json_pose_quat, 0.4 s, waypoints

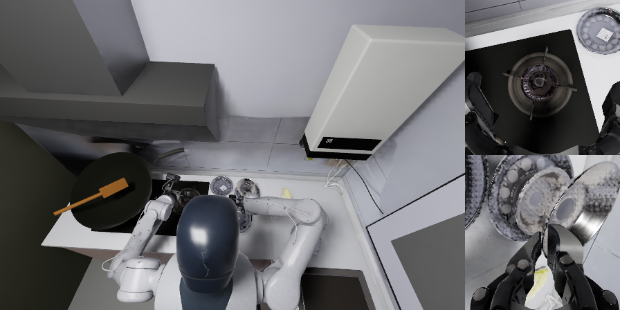R 509 -155 123, 61 6 -79, 78 8 62, 6. L 453 242 261, 79 -12 -60, -17 -99 -3, 121. Camera -49 -66 1205, 64 2 -77, 5 -100 2
{"right": {"position": [0.509, -0.155, 0.123], "rotation": [0.219, 0.635, 0.700, 0.241], "gripper": 0.006}, "left": {"position": [0.453, 0.242, 0.261], "rotation": [0.026, 0.891, -0.080, 0.446], "gripper": 0.121}}

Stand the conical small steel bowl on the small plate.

{"right": {"position": [0.568, -0.041, 0.099], "rotation": [0.150, 0.441, 0.837, 0.286], "gripper": 0.000}}
